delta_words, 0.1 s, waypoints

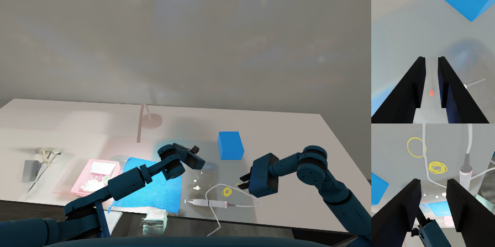R 228 665 354, -43 88 19, -39 1 -92, 29. L 48 720 511, 40 80 46, 76 0 -66, 14. Base. Camera 770, 0 69 73, 100 1 0

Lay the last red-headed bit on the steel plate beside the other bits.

R right 0 tipaway 0 open 1 L left 2 up 4 away 2 tipaway 0 close 1 B500500500
